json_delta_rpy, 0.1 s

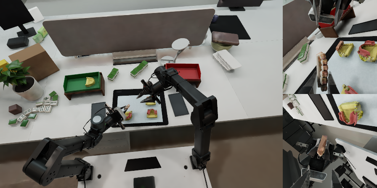R 320 -19 188, -23 83 -50, -50 -55 -67, 31. L 299 73 138, 66 -73 -17, -70 -52 -50, 15. Camera -86 -1 887, 53 -3 -84, -9 -100 -2

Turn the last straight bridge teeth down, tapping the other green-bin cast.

{"right": {"position": {"x": -0.9, "y": 2.1, "z": -0.5}, "rotation": {"roll": -0.1, "pitch": 1.4, "yaw": -0.8}, "grip": 0.35}, "left": {"position": {"x": 0.8, "y": -2.8, "z": -0.4}, "rotation": {"roll": 0.2, "pitch": -1.1, "yaw": -1.4}, "grip": 0.12}}
